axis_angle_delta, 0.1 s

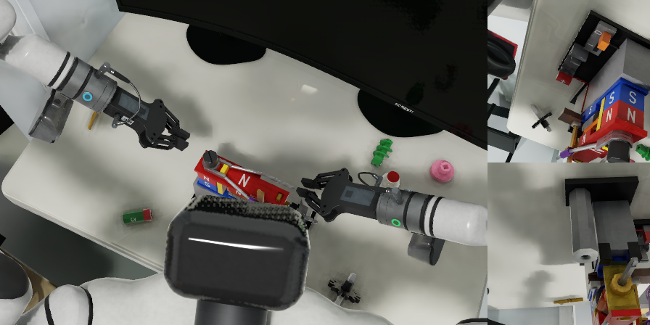R 293 -82 185, 30 81 -50, -94 35 0, 12. L 335 133 225, -10 -77 -63, 97 6 -23, 13. Camera -44 -20 981, 42 5 -91, 13 -99 0

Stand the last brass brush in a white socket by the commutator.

right position: 0.0 0.0 0.0; rotation: 0.35 0.80 0.49 0.1; gripper: 1.2
left position: 2.5 5.1 -0.9; rotation: 0.58 0.15 0.80 16.7; gripper: 1.2
